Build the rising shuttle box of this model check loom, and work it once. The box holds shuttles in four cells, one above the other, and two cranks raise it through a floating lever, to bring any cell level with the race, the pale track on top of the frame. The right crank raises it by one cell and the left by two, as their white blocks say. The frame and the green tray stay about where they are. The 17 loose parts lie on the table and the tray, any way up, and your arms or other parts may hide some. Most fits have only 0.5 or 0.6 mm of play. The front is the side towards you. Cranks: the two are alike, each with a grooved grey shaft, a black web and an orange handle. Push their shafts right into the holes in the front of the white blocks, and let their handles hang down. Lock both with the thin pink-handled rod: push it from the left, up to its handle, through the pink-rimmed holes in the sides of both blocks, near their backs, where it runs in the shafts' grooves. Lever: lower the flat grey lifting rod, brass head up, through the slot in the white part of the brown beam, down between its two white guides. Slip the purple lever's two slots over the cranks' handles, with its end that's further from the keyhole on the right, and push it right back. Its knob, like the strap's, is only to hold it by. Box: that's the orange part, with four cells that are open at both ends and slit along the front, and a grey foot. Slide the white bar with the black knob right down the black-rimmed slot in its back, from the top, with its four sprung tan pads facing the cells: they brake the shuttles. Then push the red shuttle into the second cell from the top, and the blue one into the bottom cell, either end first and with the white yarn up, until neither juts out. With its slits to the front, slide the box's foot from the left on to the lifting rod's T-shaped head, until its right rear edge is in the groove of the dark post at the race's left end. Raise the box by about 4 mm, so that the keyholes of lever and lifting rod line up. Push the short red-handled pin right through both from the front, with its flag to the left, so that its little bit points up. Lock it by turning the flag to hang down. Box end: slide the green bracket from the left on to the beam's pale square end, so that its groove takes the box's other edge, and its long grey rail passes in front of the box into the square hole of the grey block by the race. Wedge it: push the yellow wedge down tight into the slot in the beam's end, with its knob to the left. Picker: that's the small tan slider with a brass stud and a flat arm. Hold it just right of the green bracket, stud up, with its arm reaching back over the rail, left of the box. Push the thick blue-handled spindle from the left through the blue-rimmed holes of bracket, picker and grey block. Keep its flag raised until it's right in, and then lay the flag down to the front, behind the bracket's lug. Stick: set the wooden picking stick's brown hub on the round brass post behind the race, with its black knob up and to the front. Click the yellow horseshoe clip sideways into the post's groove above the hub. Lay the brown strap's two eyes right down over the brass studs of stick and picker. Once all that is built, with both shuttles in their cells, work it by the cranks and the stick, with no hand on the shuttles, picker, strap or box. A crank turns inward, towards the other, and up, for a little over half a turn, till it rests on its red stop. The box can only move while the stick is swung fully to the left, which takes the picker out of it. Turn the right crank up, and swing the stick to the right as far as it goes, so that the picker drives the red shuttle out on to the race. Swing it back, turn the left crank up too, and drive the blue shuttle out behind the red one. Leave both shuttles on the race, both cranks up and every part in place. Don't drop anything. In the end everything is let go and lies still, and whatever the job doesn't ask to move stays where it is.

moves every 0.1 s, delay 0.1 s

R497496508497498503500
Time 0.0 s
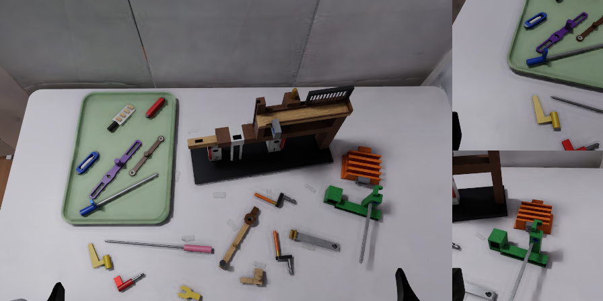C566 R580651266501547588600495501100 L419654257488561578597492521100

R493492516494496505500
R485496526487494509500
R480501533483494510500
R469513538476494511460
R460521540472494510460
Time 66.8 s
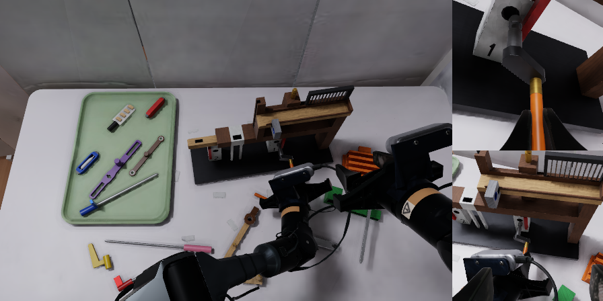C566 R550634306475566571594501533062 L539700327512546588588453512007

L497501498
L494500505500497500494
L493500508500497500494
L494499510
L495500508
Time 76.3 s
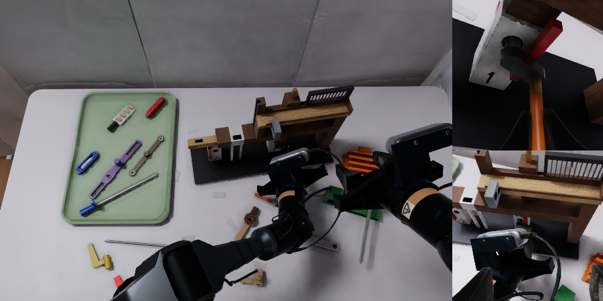C566 R550634306475566571594501533062 L537700336511547587587453515007

L498499506
L499499503501500500490
L500499500
L500499500501500500527
L500499500501500500527
L500499500501500500518
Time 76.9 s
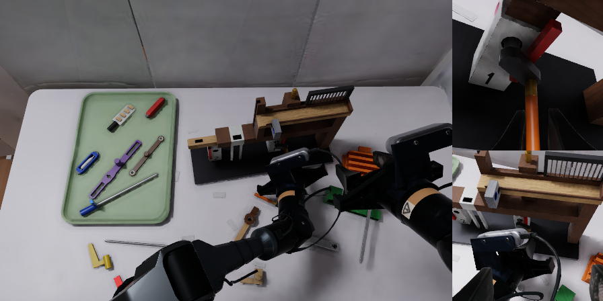C566 R550634306475566571594501533062 L537700337511546588587453514030

hold
L500501498
L500501498
L501501498
L495490493
L488478489
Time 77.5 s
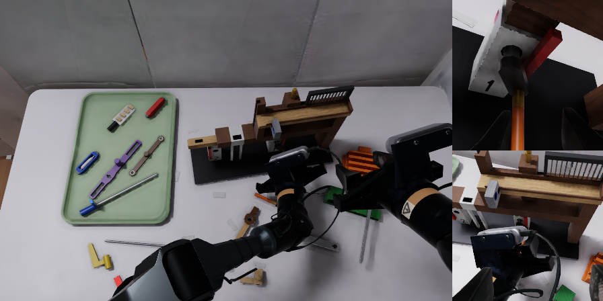C566 R550634306475566571594501533062 L537699338511546588587453514032

L489484471501501505500
L494494455503503510500
L501512443505506516500
L504525439507507518500
L501522463507506515468
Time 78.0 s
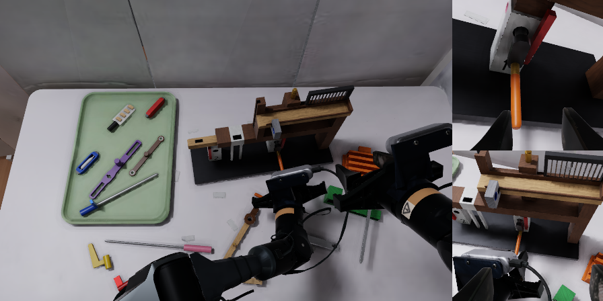C566 R550634306475566571594501533062 L535697324510545589593464508032

L496519486506504513468
L492510507504501508483
L489504517503499504500
L491500514502498502500
L495500506
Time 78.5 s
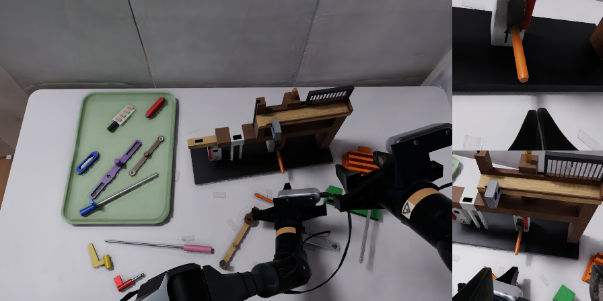C566 R550634306475566571594501533062 L535703321509541591597476501000

hold
L501501496
L501500496
L500500496
L500500496
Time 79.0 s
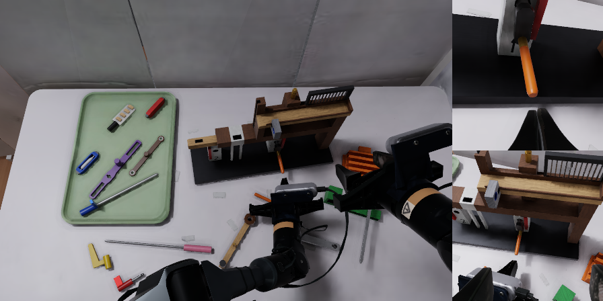C566 R550634306475566571594501533062 L534703323508541591597477502000

L500500496
L500500496
L500500496
L500500496
L500500496
L499500497
L498500499
L498501500
L498501500
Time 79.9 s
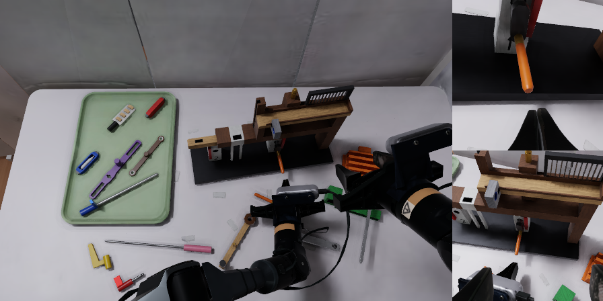C566 R550634306475566571594501533062 L534703322509540591597477501000

L498501500
L498501500
L498501500
L498501500
L498501500
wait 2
L497501504
L496501508
L495501512
L496501514
L497501517
L499501518
L502501513
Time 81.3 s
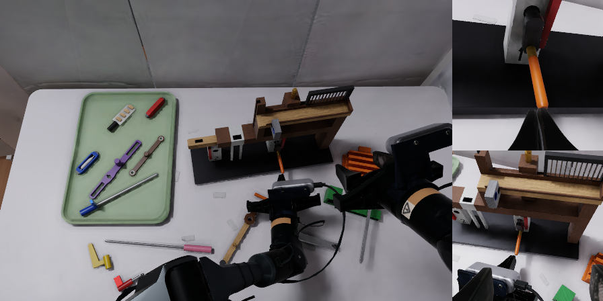C566 R550634306475566571594501533062 L532703326507540591597477503000

L504500508
L503500506
L503500504
L503500504
L503500504
L503500504
L503500504
L503500504
L502500504
L502500504
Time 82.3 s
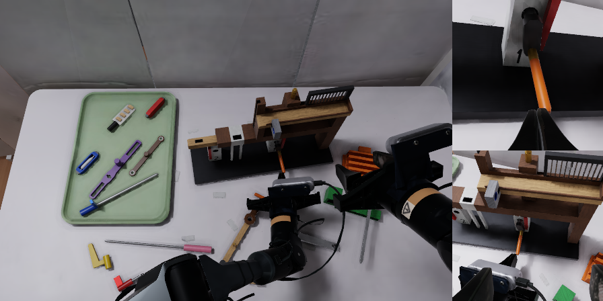C566 R550634306475566571594501533062 L532703326507540591597477502000

L501501503
L501500503
L501500503
L501501503
L501501503
L501500504
L501500504
L501501503
L503501496
L504501488
L505501484
L505501482
L502501490
L498501500
L495501507
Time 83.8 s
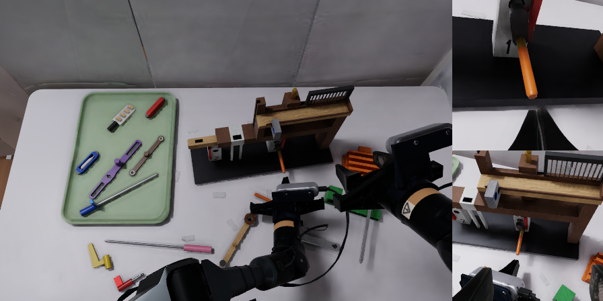C566 R550634306475566571594501533062 L534703324510540591597477500000

L496500509
L496500514
L497499517
L498499513
L498499512
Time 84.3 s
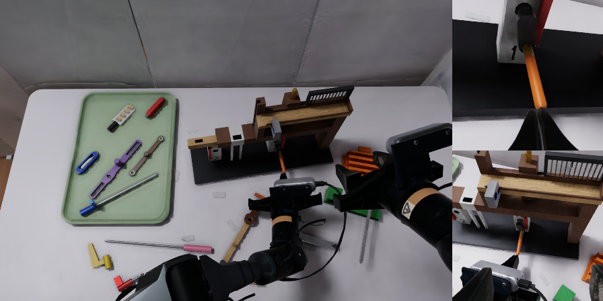C566 R550634306475566571594501533062 L533703326509541591597477501000

L498499509
L498499506
L498499506
L498499506
L498499506
L498499507
L498499506
L498499507
L498499507
L498499507
L498499506
L498499506
L498499507
L498499506
L498499506
L499499498
L501500489
L501500485
L500500483
L498499491
L496497501
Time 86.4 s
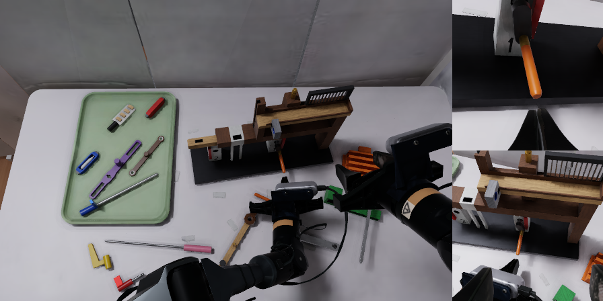C566 R550634306475566571594501533062 L534704324510541591598478499000

L494496508
L495496511
L495496516
L497496519
L498497515
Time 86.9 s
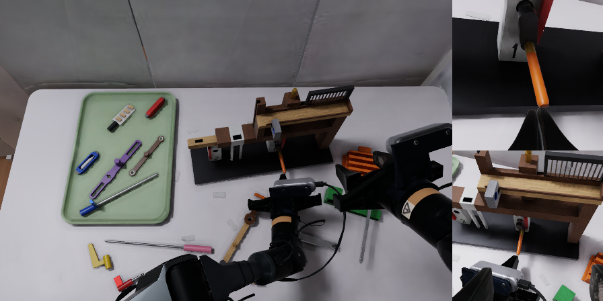C566 R550634306475566571594501533062 L533704326509541591597477501000

L497497514
L498497510
L498497506
L498497507
L498497507
L498497507
L498497507
L498497507
L498497507
L498497507
L498497507
L498497507
L498497507
L498497507
L498497507
L498497507
L499496505499497495532
L501496503497495491532
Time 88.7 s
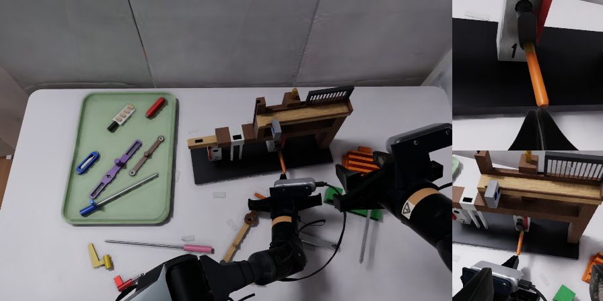C566 R550634306475566571594501533062 L533704326509541591597478501005

L502495502496494488522
L502496497495493486500
L503497493494492486500
L505495491493492485500
L505494496495495489500
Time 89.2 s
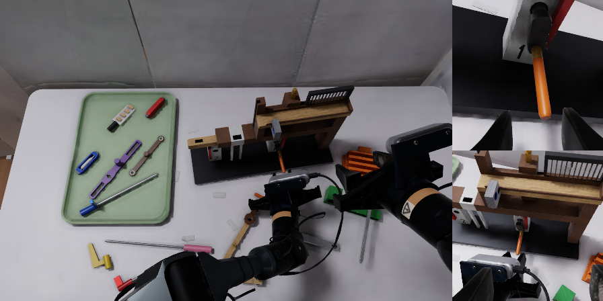C566 R550634306475566571594501533062 L533704328507544589593465510032

L504494500497497493500
L502494505499499496500
L500495508500499497500
L499496510
L499496511
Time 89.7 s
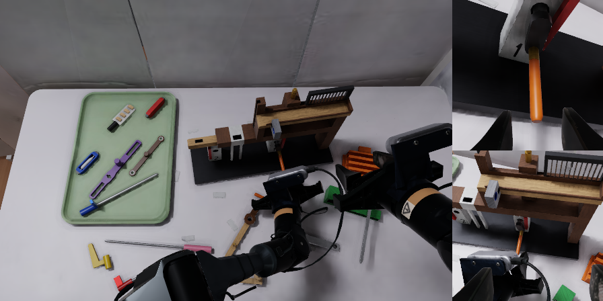C566 R550634306475566571594501533062 L534703329508547588590459514032

L500497506
L501499502
hold
L502499497
L502499497
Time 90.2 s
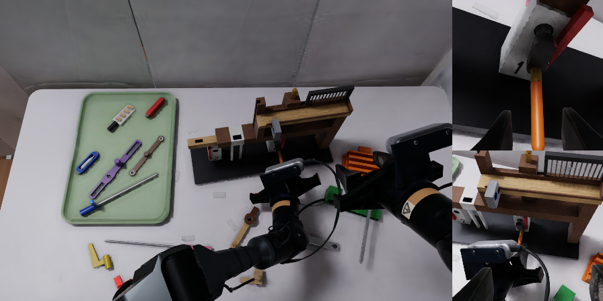C566 R550634306475566571594501533062 L533702332507546588589458515032

L502499497
L502499497
L502499497
L502499497
L502499497
L501499497
L501499498
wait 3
L500499499500499500495
L500499499500499500495
L500499499500500500495
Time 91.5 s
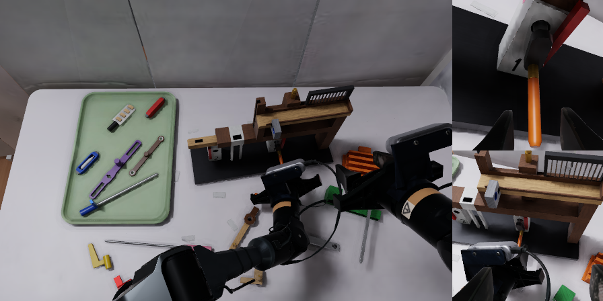C566 R550634306475566571594501533062 L533702332508546588589458514029

L499500500500499500495
L498501500500499500495
L498500500500499500495
L498501500500499500495
L498501500500499500495
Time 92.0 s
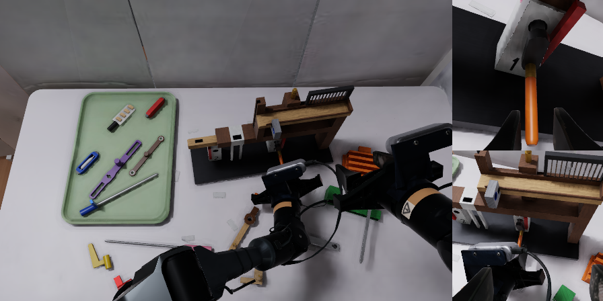C566 R550634306475566571594501533062 L534702332508546588589457514020

L498500500500499500495
L498501500500499500495
L498501500500499500495
L498501500500499500495
L498500500500499500495
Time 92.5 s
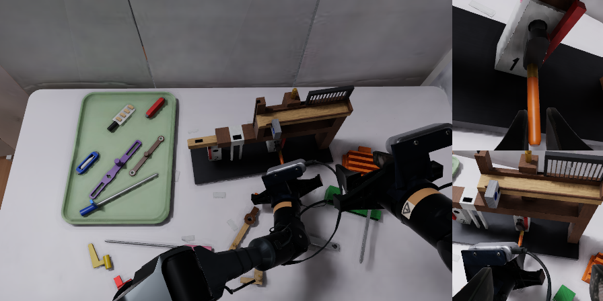C566 R550634306475566571594501533062 L534702332508546588589457514010

L498501500500499500495
L498501500500499500495
L498500500500499500495
L498500500500499500495
L498501500500499500495
L496497499500499499508
L495493498
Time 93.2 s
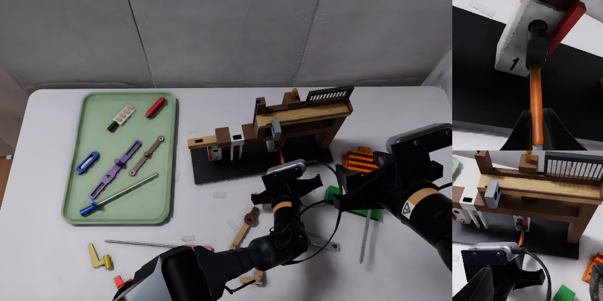C566 R550634306475566571594501533062 L534702332508546588589457514007

L493494497
L493493498
L493493499
L493492500
L495493501
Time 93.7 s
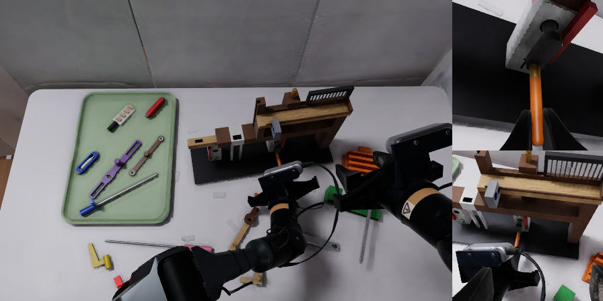C566 R550634306475566571594501533062 L531702330508547588590458515007

L497493501
L498496504
L498498506501500500500
L498499507
L498499509
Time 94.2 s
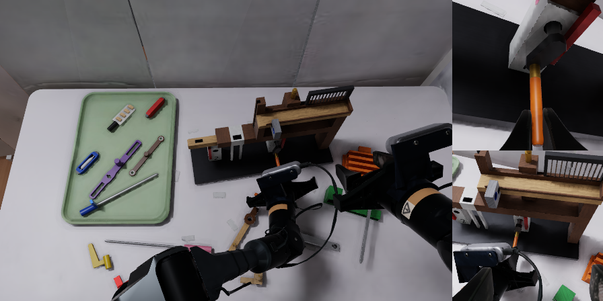C566 R550634306475566571594501533062 L531702330508547588590458515007

L499498511
L499498511
L499499508
L500498505
L500498502
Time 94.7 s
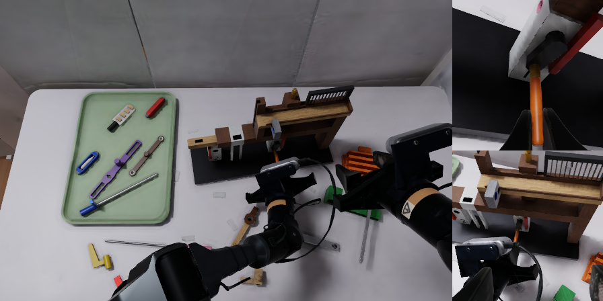C566 R550634306475566571594501533062 L530702333508547588589457515007

L500499500
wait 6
L500499502
L500499504
L500498504
L500498503
L499498503
L499499503
L499498503
L499498503
L499498503
L499499503
L500499503
L500499503
L499499503
L499498503
L499499502
L501499502500500500490
L502499501
L502499501500499500527
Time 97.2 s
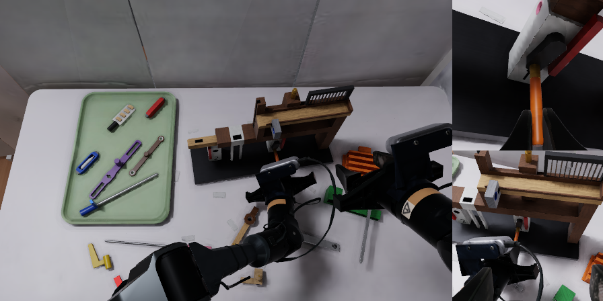C566 R550634306475566571594501533062 L530702333508547588589458515007

L501499502500499500527
L500499501500499500518
L498502500
L497502500
L497502500
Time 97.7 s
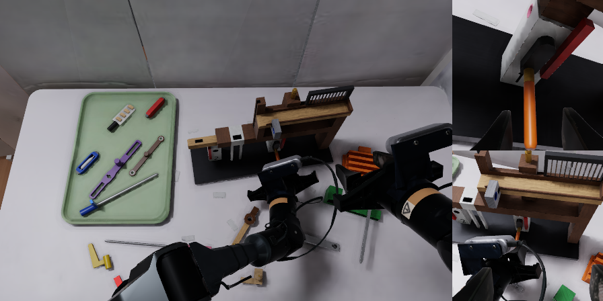C566 R550634306475566571594501533062 L531701334508546588589457514032

L497503500
L495492485499498499500
L493482470
L504483472495509499500
L518487480490520499500
L526497490487529500500
L528501495486533501500
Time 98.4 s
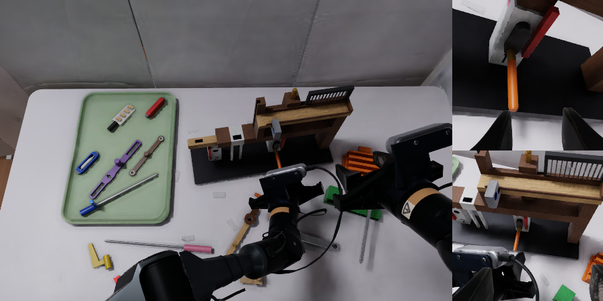C566 R550634306475566571594501533062 L535696325520551584590457505032

L525501493488535502500
L524499488489536501500
L523494484494537501493
L522490483497538502493
L519488482502538503500
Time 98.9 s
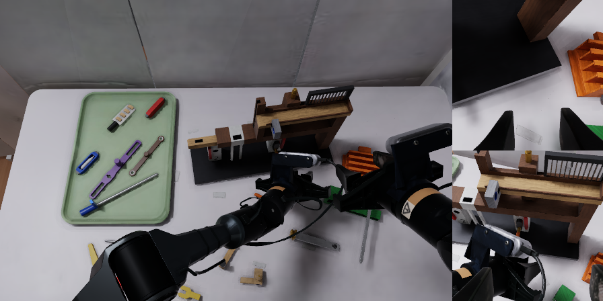C566 R550634306475566571594501533062 L545695323554561558584456468028

L516486482504538504500
L512485485508537504500
L509486486510536505500
L504489487512535506500
L500493488512535507500
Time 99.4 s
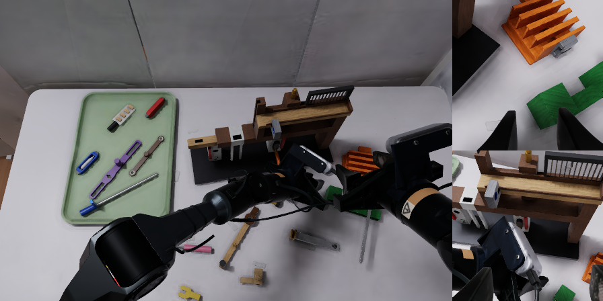C566 R550634306475566571594501533062 L550691318572563530559467426026

L493500489512535509500
L488505489512534510500
L481509491511534512500
L476511492511533513500
L469512494510533514500
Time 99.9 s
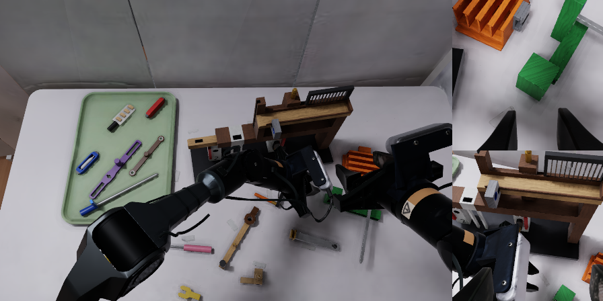C566 R550634306475566571594501533062 L547691314571570506519489402026

L463514496510533515500
L458515498508531516500
L455516500507530516500
L457515500504526515500
L459515500503523514500
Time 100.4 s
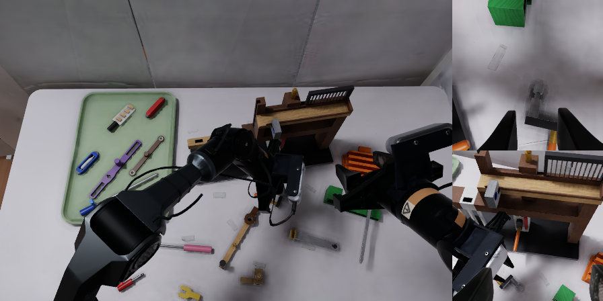C566 R550634306475566571594501533062 L531696314553584489475503403026

L472517499501515510500
L483520497499510507500
L493515496498504503500
L497508496497502502500
L498502496
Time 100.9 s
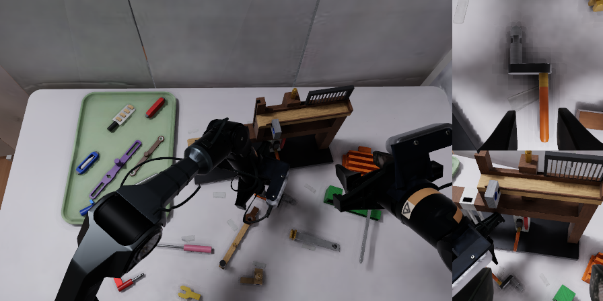C566 R550634306475566571594501533062 L522702315540590484458502409026

L499501496
L499501496
L499501496
L499500496
L499500496
L500500497
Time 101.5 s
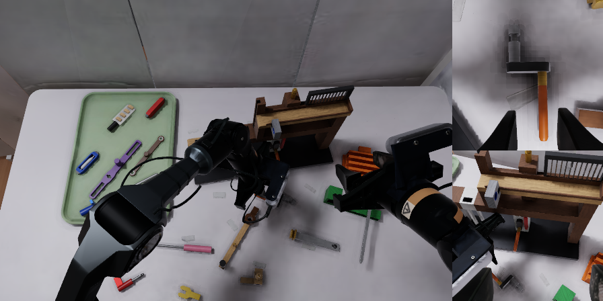C566 R550634306475566571594501533062 L521702315540590483458502409026

L500500497
L500500497
L500500497
L500500497
L500500497
L500500497
L500500497
L500500498
hold
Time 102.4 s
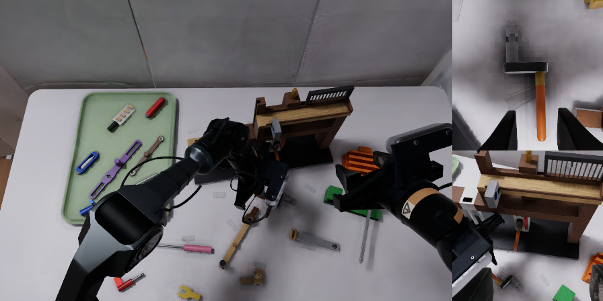C566 R550634306475566571594501533062 L521702315539590482457501410026

hold
hold
hold
L503511497497499498500
L506523494495500497500
L507527494495500496500
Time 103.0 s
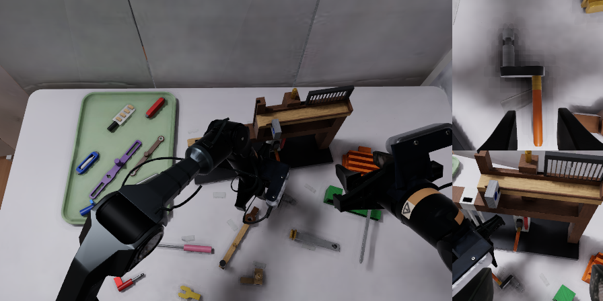C566 R550634306475566571594501533062 L522703314540589480457499410026

L506526496496500496500
L504518499498500497500
L503513500
L502507501
L501504502
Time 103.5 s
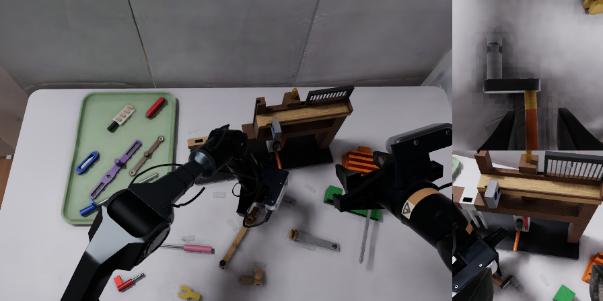C566 R550634306475566571594501533062 L524711312543586474456495410026

L500502502
L501502502
L501502502
L500502502
L500502502
L500502502
L500502502
L500502502
L500502501
hold
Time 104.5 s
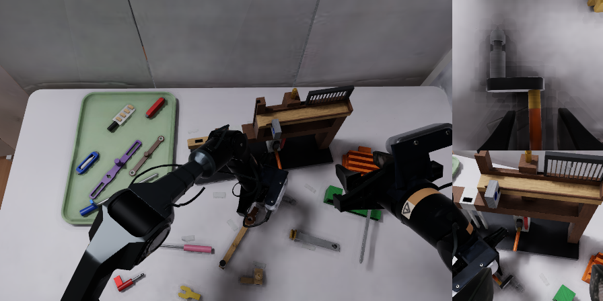C566 R550634306475566571594501533062 L524712312544586475457496410026

hold
hold
hold
hold
L500499500500500500474
L500499500500500500474
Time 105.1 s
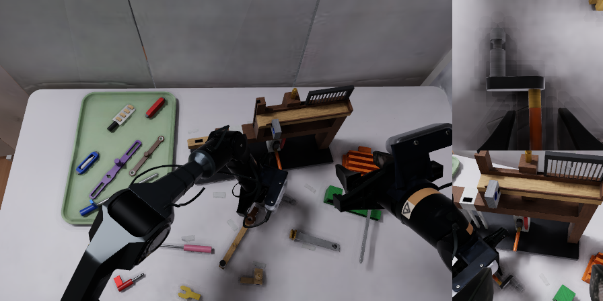C566 R550634306475566571594501533062 L524712312544586475457496410018

L500499500500500500490
L500499500500500500494
L500499500500500500494
L500499500500500500494
L499483499500498501494
L498466498501497503494
L493467496500488509494
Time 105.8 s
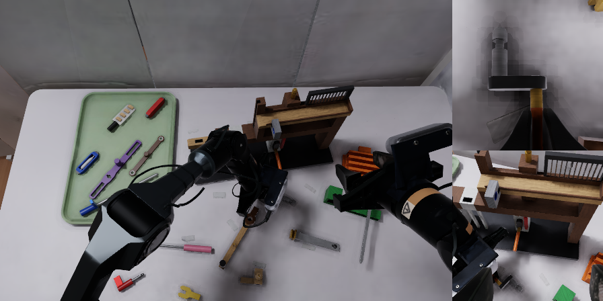C566 R550634306475566571594501533062 L524711312544587476458496409007

L487475494498480514494
L483488492497474517494
L481496493498470518494
L481497496501468516494
L481495499503467515494
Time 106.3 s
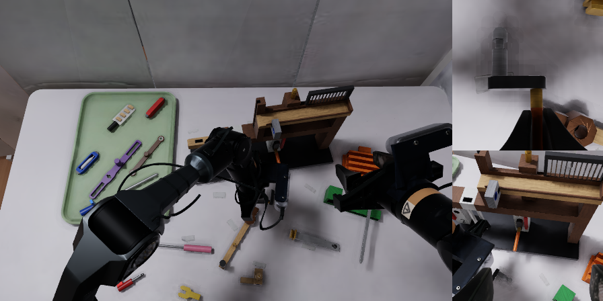C566 R550634306475566571594501533062 L518703310531594484489487401007

L482493502505466512494
L482493503506466511494
L483494505508466509494
L484494506509466507494
L485494507510465504494
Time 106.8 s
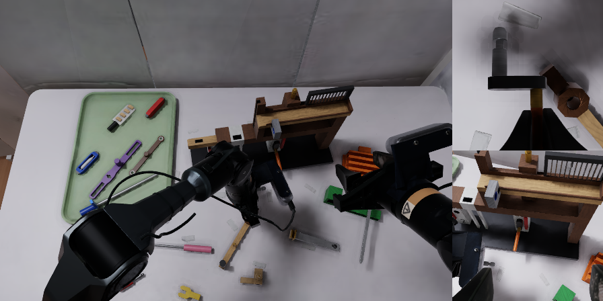C566 R550634306475566571594501533062 L510702309516599501537495407007

L486493509511465502494
L488493510512466500494
L490492511513467498494
L493492510513468495494
L495491509513469493494
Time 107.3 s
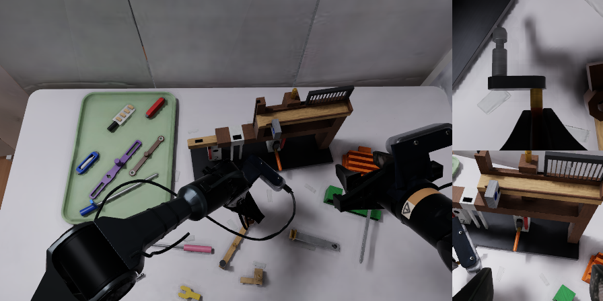C566 R550634306475566571594501533062 L503701311506598520576508436007

L498491508512471491494
L499490507512473490494
L501489505511476488494
L502489504510478488494
L504490503509480487494
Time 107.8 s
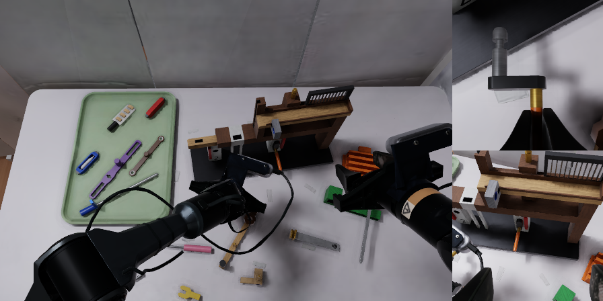C566 R550634306475566571594501533062 L500699313504593537596507473007

L505490502508481486494
L506490501507483486494
L507490501507484485494
L508490501506485485494
L508491502505486485494
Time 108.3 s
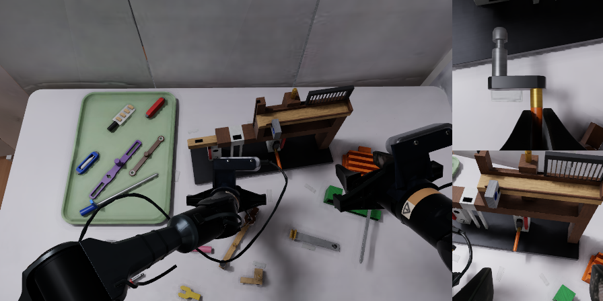C566 R550634306475566571594501533062 L500697313507588547600492500007

L507491509504488486494
L505492515503490487494
L503492521503494491494
L500494525502498495494
L501495519502500498494
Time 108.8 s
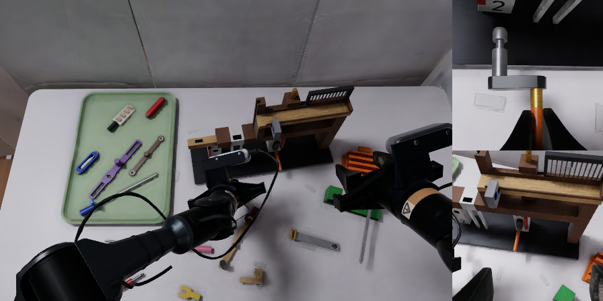C566 R550634306475566571594501533062 L501695317513585551596476515007

L503496511
L504497505
L506497503
L505497503
L505497503
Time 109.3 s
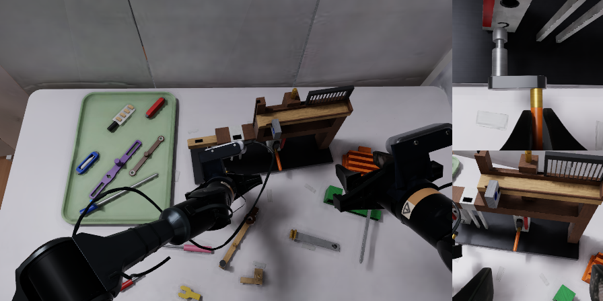C566 R550634306475566571594501533062 L500694321513584552595475517007

L505497503
L505498503
L505497503
L505497503
L505497503
L505497503
L505497503
L505498502
L503499501
L502499501
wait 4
L500501502502500500494
L500502505504500500494
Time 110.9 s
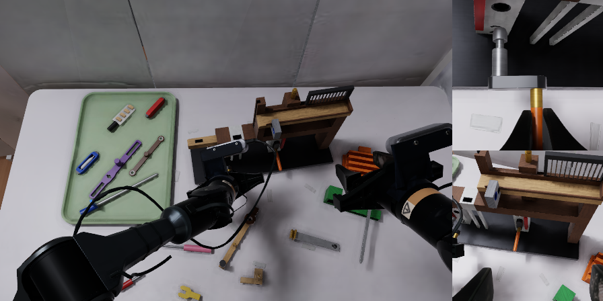C566 R550634306475566571594501533062 L501694321514584553595474515007

L500503506504499500494
L499504505504499501494
L498504502
L499503499
L498503498
